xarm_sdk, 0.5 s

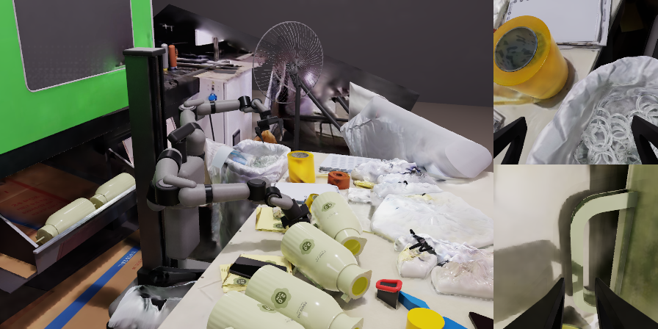R 596 -197 38, 49 19 -85, 79 31 52, 26. L 301 440 172, 43 -55 -71, -89 -37 -25, 90. Base. Camera 844 -1658 830, -29 89 -34, 95 30 0
right.set_servo_cartesian([595.6, -196.6, 37.9, 148.6, 0.1, 111.6])
right.set_gripper_position(248)
left.set_servo_cartesian([301.4, 439.6, 172.5, -161.0, -40.9, -80.1])
left.set_gripper_position(846)
base.move(0.0, 0.0, 0.0)

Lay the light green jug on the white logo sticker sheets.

right.set_servo_cartesian([601.9, -194.3, 27.9, 148.5, 0.2, 111.6])
right.set_gripper_position(251)
left.set_servo_cartesian([301.4, 439.7, 172.4, -160.9, -40.9, -80.0])
left.set_gripper_position(843)
